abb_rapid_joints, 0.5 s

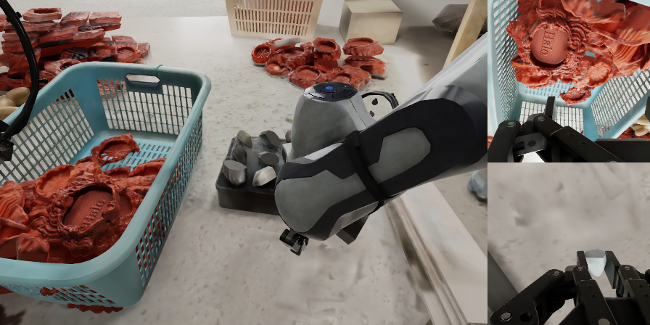R joints 30 -1 -2 -149 0 148 -23, 384 -97 107, 0 0 -100, -77 64 0, 24. L joints 3 -63 8 -160 5 125 4, 344 366 390, 47 1 -88, -2 100 0, 88. Camera -4 36 672, 75 -4 -66, -5 -100 0
T_ROB_R: MoveAbsJ [30.3,-1.4,-2.1,-149.2,0.4,147.9,-23.5], vmax, fine, tool0;
T_ROB_R: g_MoveTo 23.7;
T_ROB_L: MoveAbsJ [2.8,-63.4,7.6,-160.3,4.8,125.2,4.2], vmax, fine, tool0;
T_ROB_L: g_MoveTo 88.4;

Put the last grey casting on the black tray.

T_ROB_R: MoveAbsJ [29.1,-1.4,-5.5,-143.7,0.3,142.4,-21.6], vmax, fine, tool0;
T_ROB_R: g_MoveTo 0.0;
